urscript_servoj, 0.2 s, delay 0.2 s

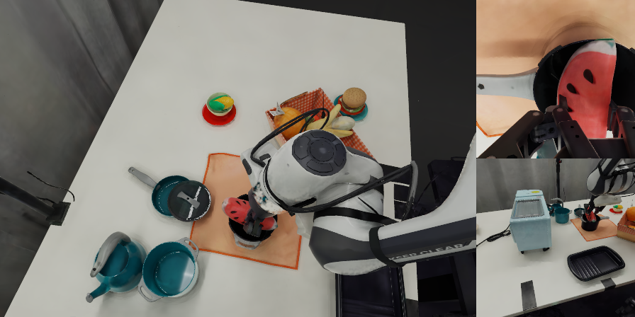R joints -1 37 -5 -108 5 160 3, 688 -78 92, 24 -5 -97, 21 98 0, 39. Camera 703 135 775, 3 -46 -89, -100 -6 0
servoj([-0.0134, 0.6434, -0.0945, -1.8926, 0.0857, 2.7906, 0.0599])
rq_move(143)

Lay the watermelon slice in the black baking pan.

servoj([0.0067, 0.5068, -0.1140, -1.9478, 0.0655, 2.7072, 0.0619])
rq_move(255)
